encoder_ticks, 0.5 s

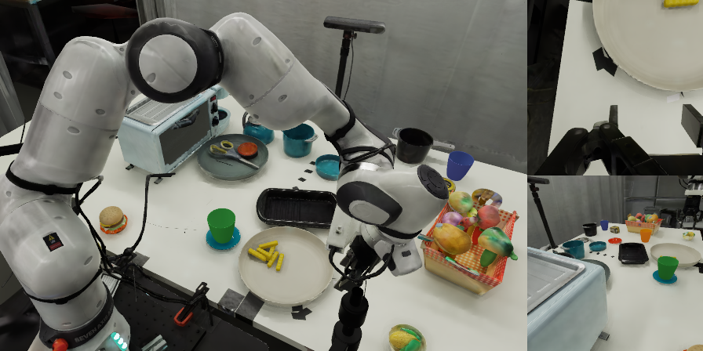R joints -17 35 -36 -111 36 118 6, 371 -387 128, -2 34 -94, 98 18 4, 61. Camera -200 -504 891, 67 37 -64, 49 -87 0
1851,2446,1642,783,2455,3394,2114,61

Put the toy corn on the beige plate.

1812,2491,1634,838,2423,3461,2036,62
